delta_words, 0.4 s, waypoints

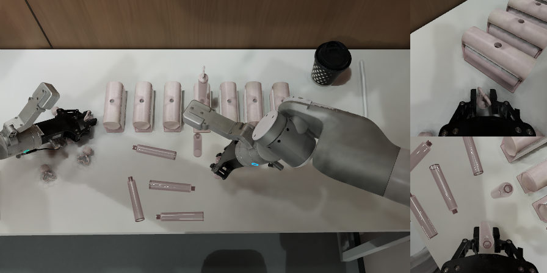R 43 787 305, -36 91 21, 49 0 87, 20. L -275 852 441, 66 50 56, 65 0 -76, 21. Camera 872, 1 91 42, 100 -2 0

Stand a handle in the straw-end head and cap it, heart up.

R right 1 down 2 near 3 tipaway 4 tipleft 8 close 4 L right 1 close 21
